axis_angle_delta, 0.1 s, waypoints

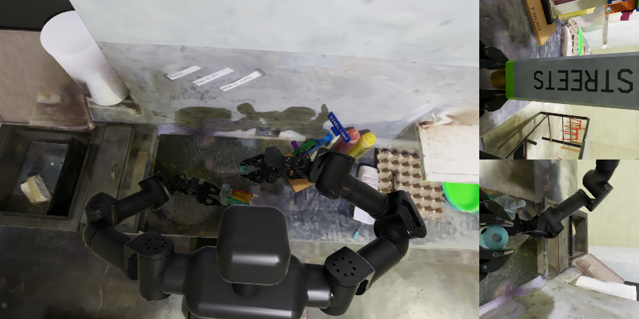R 336 29 366, 5 87 -48, 100 -6 0, 31. L 276 95 120, -18 -95 -26, -98 19 0, 25. Camera 37 29 1284, 34 2 -94, 8 -100 1

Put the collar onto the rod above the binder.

right position: -1.5 1.0 1.9; rotation: 0.00 -0.04 1.00 5.4; gripper: 0.0
left position: 0.0 0.0 0.0; rotation: -0.18 -0.95 -0.25 0.2; gripper: 0.0
